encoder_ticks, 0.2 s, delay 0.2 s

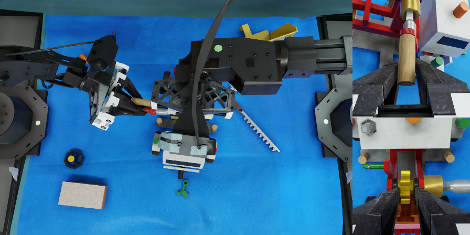R joints -2 19 -10 7 80 -86, -8 -14 149, -11 2 -99, 13 99 0, 16. L joints 17 -10 55 -107 32 103, 8 91 132, -27 -84 -47, -92 9 37, 13. Camera -136 20 657, 23 -1 -97, 1 -100 1
2028,2265,1929,2123,2960,1073,16,2243,1929,2672,828,2413,3221,13

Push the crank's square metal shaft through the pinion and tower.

2028,2264,1931,2123,2959,1072,16,2233,1945,2659,810,2407,3234,0
